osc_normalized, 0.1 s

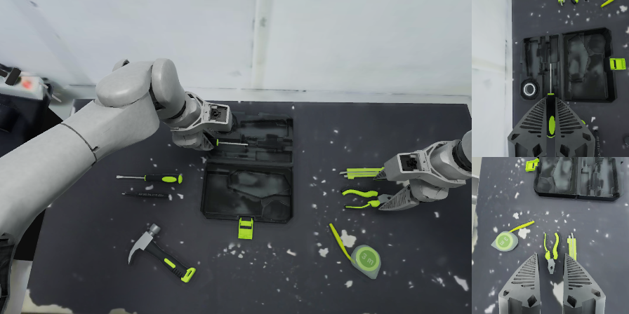R 525 -292 81, 0 16 -99, 100 1 0, 64. L 657 136 92, 15 -18 -97, -98 8 -16, 18. Camera 330 56 808, 37 1 -93, 1 -100 -1

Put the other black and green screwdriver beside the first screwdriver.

[0.000, 0.000, 0.000, 0.000, 0.000, 0.000, -0.08, -0.011, 0.040, -0.001, 0.000, 0.003, 0.007, 0.79]
